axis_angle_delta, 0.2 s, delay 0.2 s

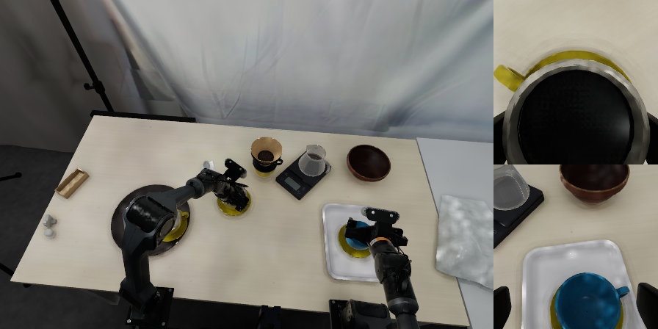R 238 -330 191, 73 -8 -68, -11 -99 0, 99. L 368 88 56, 32 -23 -92, -57 -82 0, 92. Camera -137 15 1023, 56 3 -83, 8 -100 2

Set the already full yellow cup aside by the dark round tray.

right position: 0.0 0.0 0.0; rotation: -0.64 0.73 0.23 0.1; gripper: 10.0
left position: -8.1 4.2 3.1; rotation: -0.20 -0.85 -0.48 1.2; gripper: 8.3
